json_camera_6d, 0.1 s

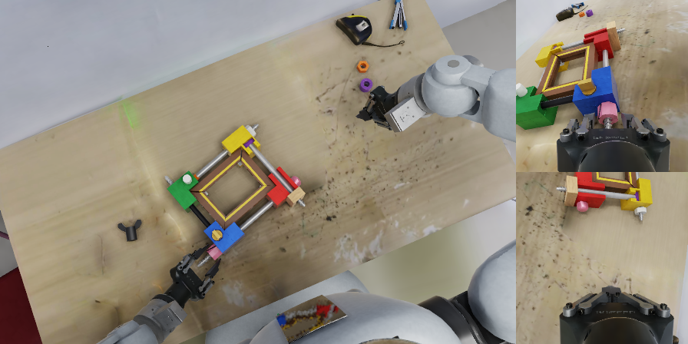R 224 -124 1155, -36 6 93, -55 -82 -17, 0. L -105 190 1202, 46 -49 74, 62 77 13, 42. Camera 1239, 0 -22 -98
{"right": {"position": [0.224, -0.124, 1.155], "rotation": [-0.750, 0.574, -0.329, -0.552, -0.817, -0.166], "gripper": 0.000}, "left": {"position": [-0.105, 0.190, 1.202], "rotation": [0.636, -0.401, -0.659, 0.622, 0.772, 0.130], "gripper": 0.042}}

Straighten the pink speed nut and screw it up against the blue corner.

{"right": {"position": [0.224, -0.124, 1.155], "rotation": [-0.750, 0.574, -0.329, -0.552, -0.817, -0.166], "gripper": 0.000}, "left": {"position": [-0.110, 0.185, 1.202], "rotation": [0.569, -0.483, -0.666, 0.643, 0.766, -0.006], "gripper": 0.043}}
